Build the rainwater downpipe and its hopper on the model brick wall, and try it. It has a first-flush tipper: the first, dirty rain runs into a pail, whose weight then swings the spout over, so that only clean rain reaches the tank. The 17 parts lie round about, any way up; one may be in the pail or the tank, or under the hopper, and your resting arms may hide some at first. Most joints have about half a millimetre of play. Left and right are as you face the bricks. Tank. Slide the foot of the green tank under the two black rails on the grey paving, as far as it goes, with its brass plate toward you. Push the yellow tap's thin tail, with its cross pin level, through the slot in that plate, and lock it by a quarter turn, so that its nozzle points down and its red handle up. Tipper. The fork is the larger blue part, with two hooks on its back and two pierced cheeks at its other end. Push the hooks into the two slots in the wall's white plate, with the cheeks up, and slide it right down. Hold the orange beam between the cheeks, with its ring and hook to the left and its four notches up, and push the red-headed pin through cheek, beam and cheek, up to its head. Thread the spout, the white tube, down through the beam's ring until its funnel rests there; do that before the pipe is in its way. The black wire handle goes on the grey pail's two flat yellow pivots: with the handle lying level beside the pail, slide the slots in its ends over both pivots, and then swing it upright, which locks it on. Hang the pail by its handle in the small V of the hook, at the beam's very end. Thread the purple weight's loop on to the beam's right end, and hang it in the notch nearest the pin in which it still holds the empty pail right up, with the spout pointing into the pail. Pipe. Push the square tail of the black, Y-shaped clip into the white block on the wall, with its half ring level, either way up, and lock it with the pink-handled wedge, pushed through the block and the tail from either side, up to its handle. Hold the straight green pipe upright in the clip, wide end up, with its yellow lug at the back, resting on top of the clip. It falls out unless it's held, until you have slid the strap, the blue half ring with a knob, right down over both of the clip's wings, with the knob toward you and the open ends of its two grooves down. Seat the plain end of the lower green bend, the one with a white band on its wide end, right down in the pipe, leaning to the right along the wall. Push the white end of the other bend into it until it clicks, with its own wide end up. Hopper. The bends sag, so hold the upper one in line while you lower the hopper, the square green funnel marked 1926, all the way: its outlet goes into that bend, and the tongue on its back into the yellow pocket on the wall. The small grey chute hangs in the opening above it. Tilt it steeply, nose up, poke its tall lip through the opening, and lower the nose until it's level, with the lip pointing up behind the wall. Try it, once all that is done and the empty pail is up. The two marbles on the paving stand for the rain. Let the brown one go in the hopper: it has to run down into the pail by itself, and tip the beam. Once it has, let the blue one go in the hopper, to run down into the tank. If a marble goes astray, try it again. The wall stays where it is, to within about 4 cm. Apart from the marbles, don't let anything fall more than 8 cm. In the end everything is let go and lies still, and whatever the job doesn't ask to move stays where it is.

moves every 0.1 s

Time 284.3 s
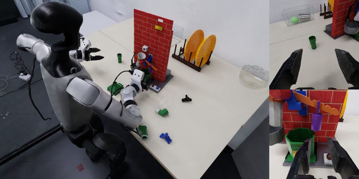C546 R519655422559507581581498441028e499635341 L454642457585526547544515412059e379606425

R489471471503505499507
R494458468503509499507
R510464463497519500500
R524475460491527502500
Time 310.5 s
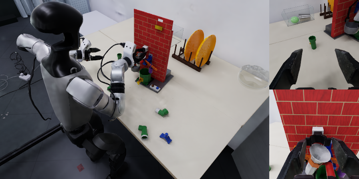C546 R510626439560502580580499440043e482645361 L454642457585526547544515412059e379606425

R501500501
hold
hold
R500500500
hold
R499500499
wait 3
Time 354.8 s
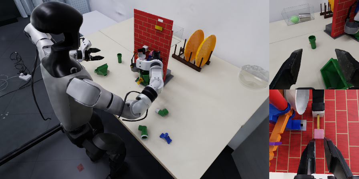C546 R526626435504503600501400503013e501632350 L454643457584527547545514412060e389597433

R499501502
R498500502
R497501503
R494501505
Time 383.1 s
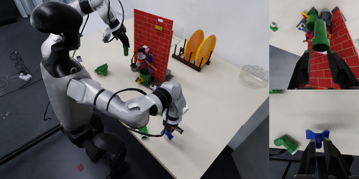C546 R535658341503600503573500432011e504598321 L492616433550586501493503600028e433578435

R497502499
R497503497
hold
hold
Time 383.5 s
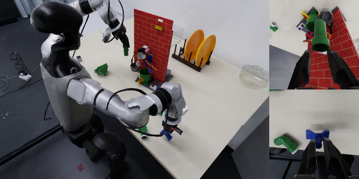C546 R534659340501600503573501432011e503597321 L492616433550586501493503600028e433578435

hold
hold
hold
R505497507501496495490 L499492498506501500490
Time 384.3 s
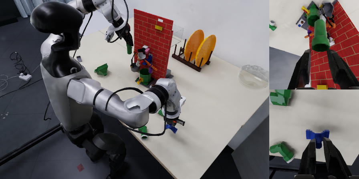C546 R539656349521598507584486448011e503597321 L498612428549587507494496600028e440574429

R520484553506473472490 L530505494491498498490
R516482560508474470490 L520506503494499498490
R510482566511474469490 L512504507497499499490
R501480568515477471490 L506503511e505498493
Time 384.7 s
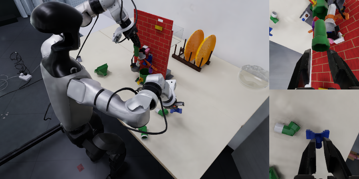C546 R545651368548584527587460471011e504598322 L505613427551586500493504600028e447576425

R495477570518479472490 L505505510e505497493
R486473569523483475490 L506506512
R480471567526485478490 L506506512
R472467561531488482490 L505504512
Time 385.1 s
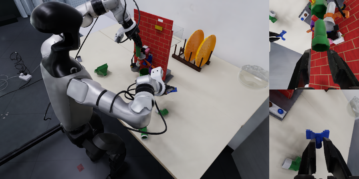C546 R541646388559562552579444476011e505602323 L507614429551586499494504600028e448576423

R467464558534490485490 L504503511
R462462547538494491490 L502503509
R460461540541496496490 L500502507
R462463526541500504490 L499502505
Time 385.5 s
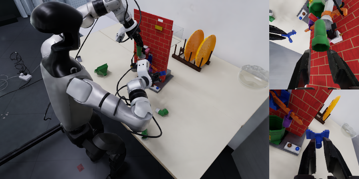C546 R527636406559525577576452456011e506613326 L508615431551586500494504600028e450576422

R463465518541501509490e491540505 L499502504
R470470507537502513490e487538501 L499502504
R475473502534502513490 L499502504
R483476499527501510490 L499502503
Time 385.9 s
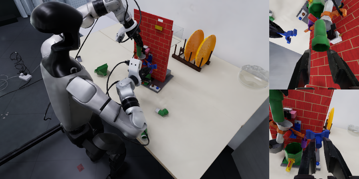C546 R518630409560505580579483441011e502625327 L508615431551586500493504600028e450576422

R485482499521500509490 L500501503
R490487499513500505490 Le499496497
R493490500507499502490
R495493500504499500490 L500500498
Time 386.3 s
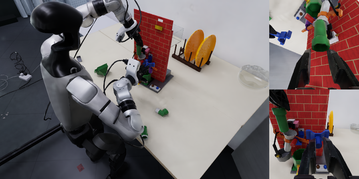C546 R515626409561497579579499439011e500629327 L508615433550586502491503600028e449576422

R495495500 L500501497
R496495501 L500500497
R495496501
R497497501
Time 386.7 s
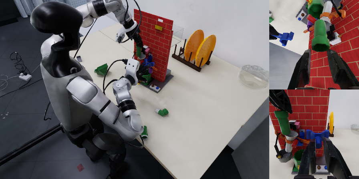C546 R515626409561496579579500439011e500629327 L508616432550587501493504600028e449576422

R498497500
hold
hold
hold
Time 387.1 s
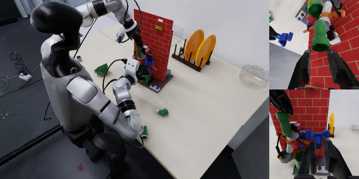C546 R514625409561495579580501439011e500629327 L508616432550586501492503600028e449576422

hold
L501499502
L502499503
L503499505
L504500506501499500490
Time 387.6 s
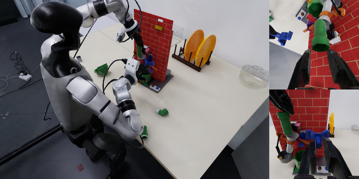C546 R514625409561495579579501439011e500629327 L509615432550586500493504600028e450576421

L504500506
L503500507
L502500508
L503500507501498500490
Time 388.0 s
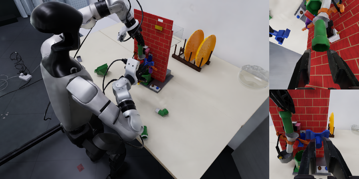C546 R514625409561495579579501439011e500629327 L510615433551586500493504600028e452577419

L503501507
L502502508
L501502508
L501502508
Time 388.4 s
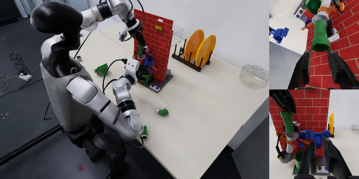C546 R514625409561495579579501439011e500629327 L511615434550586500492504600028e455578417

L501502507
L501503506
L501503504
L501502503
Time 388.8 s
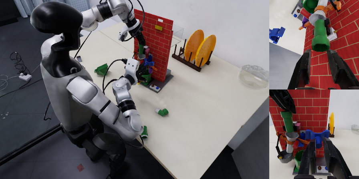C546 R514625409561495579579501439011e500629327 L511615435551586502491503600028e455579417

L500502501
L500502502
L500502502
L500502502
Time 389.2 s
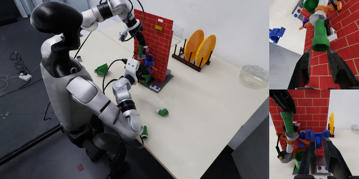C546 R514625409561495579579501439011e500629327 L511616435551586502491503600028e455579417

L500502501
hold
hold
hold
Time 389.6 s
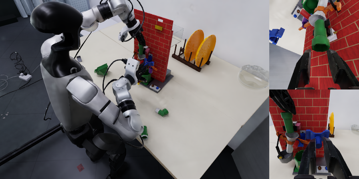C546 R514625409561495579579501439011e500629327 L511616436550586502491503600028e455579417

hold
R498493498499498499490
R497486496498496499490
R494490512497498500490
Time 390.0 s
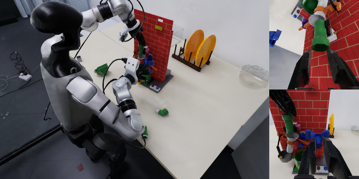C546 R514622408559495581581499441011e501627327 L511616436550586502491503600028e455579417

R492496529497502501490
R493504531496504501490
R494509527496504500490
R492506524499502500490
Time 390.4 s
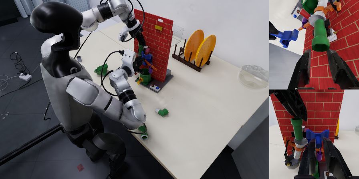C546 R511621417561497580580500439011e502631339 L511616436550586502491503600028e455579417

R492501520501500499490
R493501516
R492500514
R491499514
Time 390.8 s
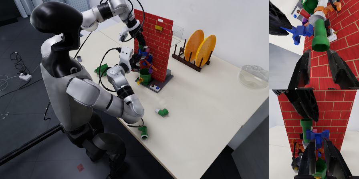C546 R507622425560496580580501440011e501633347 L511616436550586502491503600028e455579417

R494500509
R495500508
R495499508
R495498509
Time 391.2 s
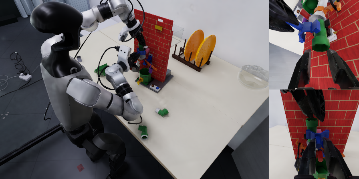C546 R505622427560496580580501440011e500634351 L511616436550586502491503600028e455579417

R495498508
R495498508
R495498507
R497498504e496504505
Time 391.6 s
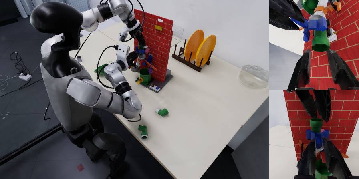C546 R504622429561497580580500439011e499634353 L511616436550586502491503600028e455579417

R498498502e496504503
R500497501
R499496502
R498497502
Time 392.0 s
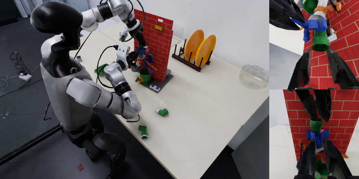C546 R504622429561496579579500439011e498635353 L511616436550586502491503600028e455579417

R498498502
R499499501
hold
hold
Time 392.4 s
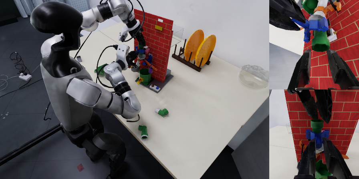C546 R504622429561496579579500439011e498635354 L511616436550586502491503600028e455579417

hold
R501499503
R502499505501500499490
R502500504
R502500501
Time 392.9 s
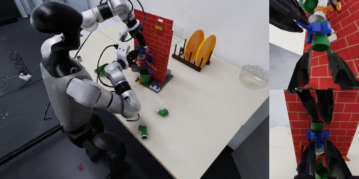C546 R504621431561494579579499439011e498635354 L511616436550586502491503600028e455579417

hold
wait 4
R501500501
R501500502
R502500502
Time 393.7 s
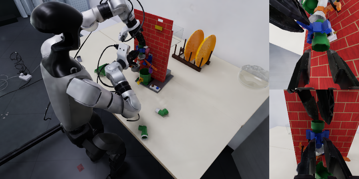C546 R504622431561494579579499439011e498635354 L511616436550586502491503600027e455579417

R503500503
R502499503
R502499503
R502498503
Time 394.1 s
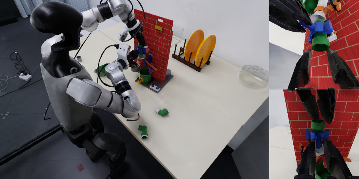C546 R505622432561495579579499439011e498635355 L511616436551586502491503600027e455579417

R500500500
hold
hold
hold
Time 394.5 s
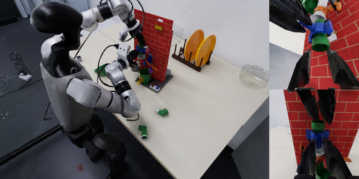C546 R505622432561494579579500439011e498635355 L511616436550586502491503600027e455579417

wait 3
R501500500
R502500501
R502500502
R502499503
R500500500
R500500500
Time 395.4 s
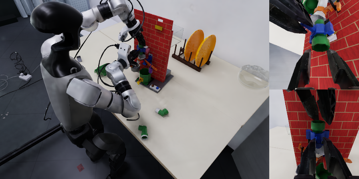C546 R505622432561494579579499439011e498635355 L511616436550586502491503600027e455579417

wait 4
R501499501
hold
R501499502
hold
hold
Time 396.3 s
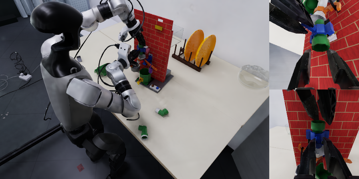C546 R505622432561495579579499439011e498635355 L511616436550586502491503600027e455579417

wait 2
R500499501
R501500501
R501502500
R500503500
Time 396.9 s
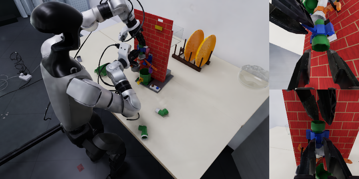C546 R506622433561494579579500439011e498635355 L511616436550586502491503600027e455579417

R500505500
R500507500
R500509500
R500511500
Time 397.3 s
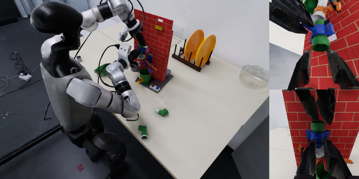C546 R505622433561493579579501439011e498635355 L511616436550586502491503600027e455579417

R500513500
R500500500500500500490
R500500500
hold
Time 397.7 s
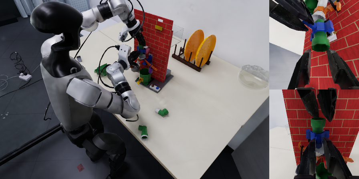C546 R505624433561493579579500439011e497636355 L511616436550586502491503600027e455579417

hold
hold
L500500500501500500514
L500500500501500500510
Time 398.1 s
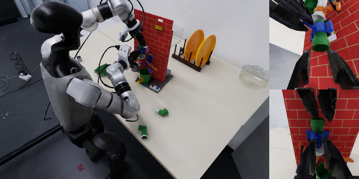C546 R505623433561493579579501439011e497636355 L511616436550586503491502600033e455579417

L500500500500500500508
L500498501
L500498502
L499499502
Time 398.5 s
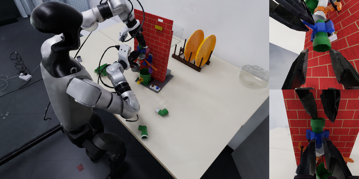C546 R505623433561493579579501439011e497636355 L511616435550586502491503600037e455579417

hold
hold
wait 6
R500502500
R500504500
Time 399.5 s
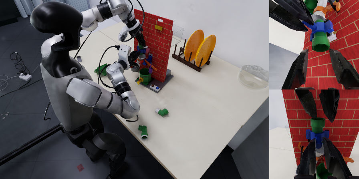C546 R506623433561493579579501439011e497636355 L511616436550586503491502600037e455579417

R500506500499500500490
R500508500
R500509500497500500490
R500510500496500500490
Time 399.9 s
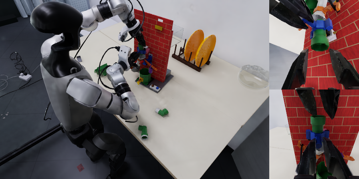C546 R506625433561493579579501439011e497636354 L511616436550586503491502600037e455579417

R500509500496500500490
R500510500497500501490
R499505500
R499500500500500500490
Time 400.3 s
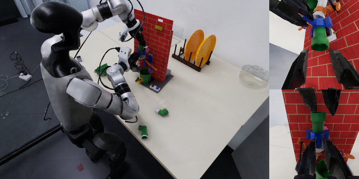C546 R506626433561495579579500439011e497637354 L511616436550586503491502600037e455579417

hold
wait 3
R500500500500500499514
R500500500500500500510
R500499500500500500507
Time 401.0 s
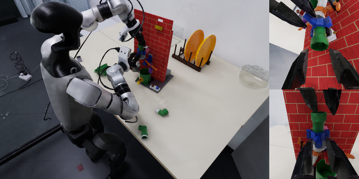C546 R505627433561495579580500439021e497637354 L511616436550586503491502600037e455579417

hold
hold
hold
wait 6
R494501492 L495491500
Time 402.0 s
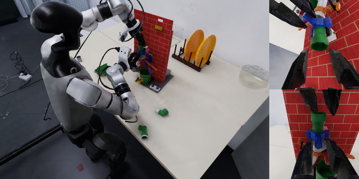C546 R505626432561495579579500439021e497637353 L511616436551586503491502600037e454578417

R487502483 L490482499
R487509475499500501500 L482482498495500501500
R491514471498500502500 L477488499489499502500
R504526465496500506500 L470501498477497502500
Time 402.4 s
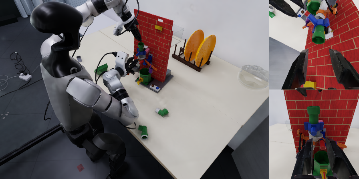C546 R503630424562498579579502438021e496638346 L505609436551586495489512599037e449575420

R514535461495500510500 L466510496469496502500
R520542458494500513500 L462515497463495499523
R520542457495500514500 L460515497462495498523
R517539453495498514524 L460509513469491491512
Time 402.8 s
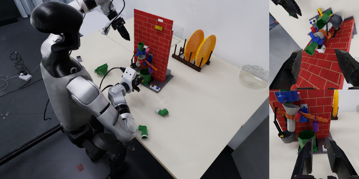C546 R510646407562515577577507437026e494635326 L489613440556576468479551583059e434577433

R515537450494496514524 L462504525478488485500
R514530445494495514513e487462449 L476500540493481480500
R514524442495494513500e487455457 L490499547503477479500e453513507
R518510440497494509500 L505494546504473479500e465512503
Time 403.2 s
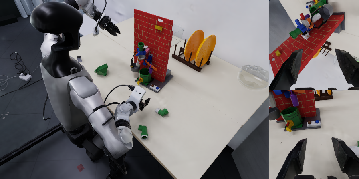C546 R515658386553532578579515441044e491621309 L479614457579558481470564571059e415583440

R522498441498493504500 L512494545500470479500
R525485441499492498500 L517493534490470479500
R527476442499492493500 L518490526483472478500
R522472444496486487500 L514493514474476479500
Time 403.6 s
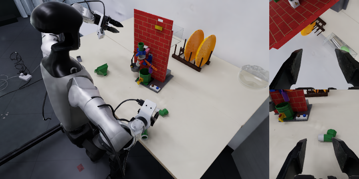C546 R521655367545536582584513448044e491602306 L481614469591541505463575555059e408588440

R515472444492480484500 L509498507469480480500
R499489448486472487500 L503502502466483481500
R485508450481468492500 L500504499465485482500
R475528452479473500500 L496507497463486482500
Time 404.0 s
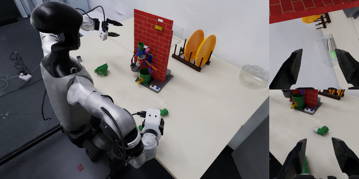C546 R521650350520541589598494481044e492595309 L481617471596525516474596507059e403591440

R471540451478479507500 L494509494462487483500
R473538460481486509500 L490511494462488483500
R479532466483491508500 L489512493462489484500
R487520476488495505500 L486514491462488484500
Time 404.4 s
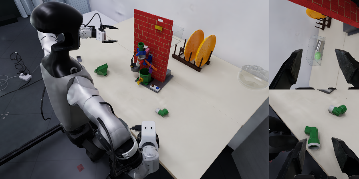C546 R513660340501555584600499499044e490599305 L477623470596517523493592461059e400594439

R494512483492498503500 L484515490462487485500
R497507488494500502500 L479519487462485486500
R498505489495501501500 L476521484462485488500
R498505489495501501500 L472524480462484489500
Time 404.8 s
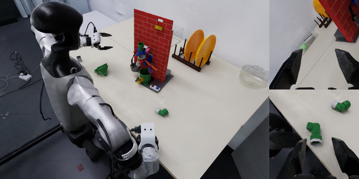C546 R512661339500556583600500500044e490600305 L469629467593515533513570430059e396595437

R498504490495501501500 L471526478462483490500
R499503492496500501500 L472526478464483491500
R500502495 L473524480466484492500
R500501497 L478519484473487493500
